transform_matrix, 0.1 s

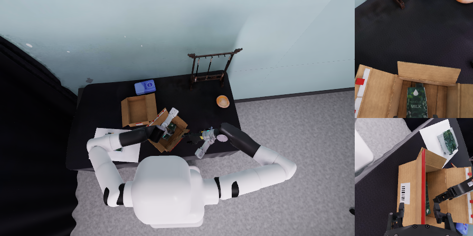R 283 -99 168, 5 77 -63, 53 52 67, 54. L 375 17 134, 39 -19 -90, -59 -80 -8, 64. Camera 31 -42 1264, 34 -1 -94, -6 -100 -1
right matrix: -0.848 0.528 0.046 0.283 0.366 0.520 0.772 -0.099 0.384 0.671 -0.634 0.168; gripper: 0.054
left matrix: 0.704 -0.592 0.392 0.375 -0.565 -0.802 -0.195 0.017 0.430 -0.085 -0.899 0.134; gripper: 0.064

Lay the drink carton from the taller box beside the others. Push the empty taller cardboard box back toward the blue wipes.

right matrix: -0.844 0.534 0.040 0.286 0.365 0.518 0.773 -0.094 0.392 0.667 -0.633 0.159; gripper: 0.055
left matrix: 0.710 -0.586 0.391 0.379 -0.565 -0.805 -0.179 0.015 0.420 -0.093 -0.903 0.105; gripper: 0.067
